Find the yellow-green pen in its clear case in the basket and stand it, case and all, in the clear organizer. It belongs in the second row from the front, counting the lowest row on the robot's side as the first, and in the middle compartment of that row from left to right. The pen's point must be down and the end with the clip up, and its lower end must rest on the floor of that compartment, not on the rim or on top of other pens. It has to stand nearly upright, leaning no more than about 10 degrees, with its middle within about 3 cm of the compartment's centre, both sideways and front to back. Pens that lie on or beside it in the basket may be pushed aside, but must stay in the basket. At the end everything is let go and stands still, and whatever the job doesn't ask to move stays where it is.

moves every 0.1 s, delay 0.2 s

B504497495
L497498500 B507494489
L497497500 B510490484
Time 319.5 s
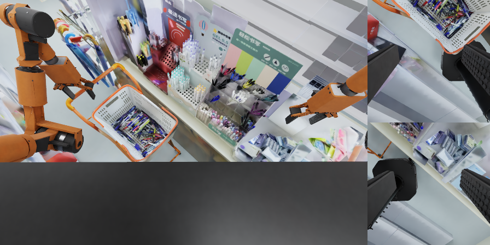C565 R601636314499600503600501498072e642614289 L404652347500600496600500499072e399623297 E500565

L498498500 B513488482
B513486480
B514486480
B514486479
B514486479
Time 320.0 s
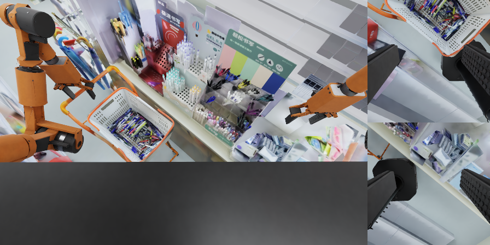C565 R598635313499600503600501498072e639613289 L402650346500600496600500499072e396622296 E500565

B514487480
B514487480
B513487480
B513486479
B513486479
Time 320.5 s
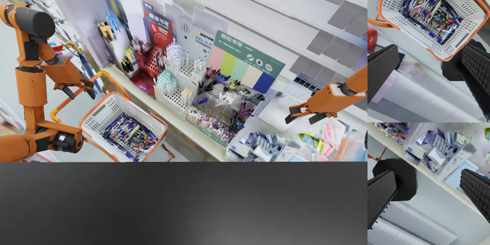C566 R599638311499600503600501499072e640616287 L403653343500600496600500500072e397625293 E500565

B514486479
B514486479
B514487480
B514487480
B514487480
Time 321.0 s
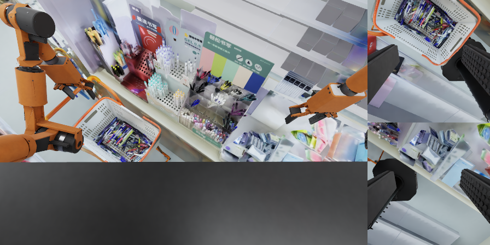C565 R598638316499600503600501500072e639615293 L401653347500600496600500501072e396625297 E500565

B514487480
B514486479
B514486479
B514486479
B514486479
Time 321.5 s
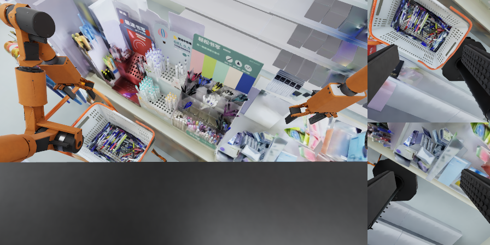C565 R598638312499600503600501498072e639616288 L402653346500600496600500499072e396625297 E500565

B510490485
B507494491
B504497495
hold
hold
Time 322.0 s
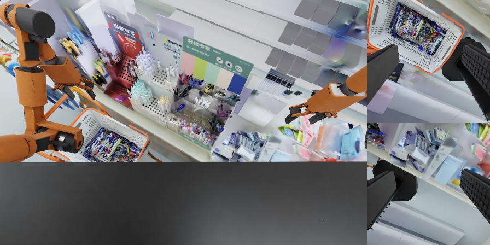C565 R597637319499600503600501499072e638615295 L400652351500600496600500500072e395624301 E500565

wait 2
R500506500e500507500 L500507500e500507500
R500513500e500514500 L500514500e500514500
R500517499e501517503 L500516500e500519502
R500519500e501520504 L500518500e499521503
R500518500e500519502 L500519500e499520501
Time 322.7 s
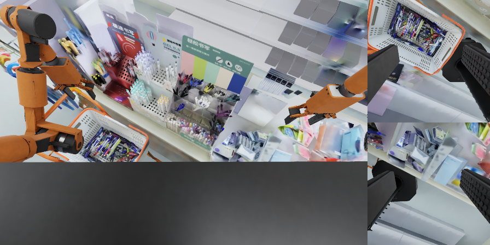C565 R597639319499600503600501498072e638617294 L400654351500600496600500500072e394625301 E500565

R500518500e500518500 L500519500e500519500
R500518500e501518503 L500517500e500519502
R500519500e501520503 L501518500e500521503
R500518500e500519501 L500518500e500519501
R500518500e500518500 L500518500e500518500
